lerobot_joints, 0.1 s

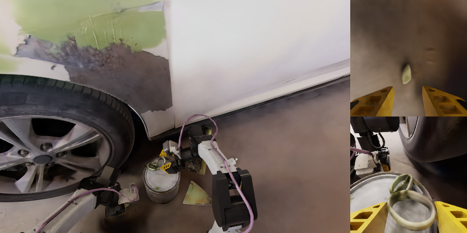R joints 8 100 70 -52 -66 -80, 302 -33 175, -8 91 -40, 100 8 -2, 53. L joints -17 69 32 -45 13 57, 171 142 40, 6 -24 -97, -96 -27 1, 33. Camera -43 -56 872, 65 -4 -76, -2 -100 3
{"right_j1.pos": 8.3, "right_j2.pos": 100.1, "right_j3.pos": 69.8, "right_j4.pos": -51.9, "right_j5.pos": -66.3, "right_j6.pos": -80.1, "right_grip.pos": 56, "left_j1.pos": -16.7, "left_j2.pos": 69.2, "left_j3.pos": 32.2, "left_j4.pos": -45.5, "left_j5.pos": 12.5, "left_j6.pos": 56.8, "left_grip.pos": 35}

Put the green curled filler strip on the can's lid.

{"right_j1.pos": 8.8, "right_j2.pos": 98.5, "right_j3.pos": 67.6, "right_j4.pos": -50.3, "right_j5.pos": -68.3, "right_j6.pos": -79.1, "right_grip.pos": 52, "left_j1.pos": -16.7, "left_j2.pos": 69.2, "left_j3.pos": 32.2, "left_j4.pos": -45.5, "left_j5.pos": 12.5, "left_j6.pos": 56.8, "left_grip.pos": 34}
